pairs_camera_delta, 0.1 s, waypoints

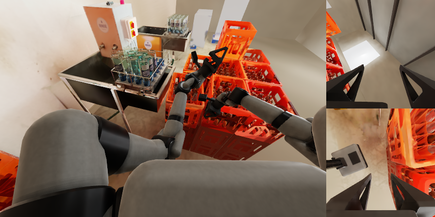R 268 30 717, -33 54 78, 38 -68 63, 47. L 276 -252 540, 72 -69 -10, -21 -7 -97, 89. Base. Camera 871, 1 -67 -74

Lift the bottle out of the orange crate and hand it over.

R: position x=-1 y=+0 z=+0 grip=+1 | L: position x=+1 y=-1 z=+0 rotation rx=+0.2 ry=+0.5 rz=-0.5 grip=-1 | base forward=+10 left=-1 turn_left=+0.1
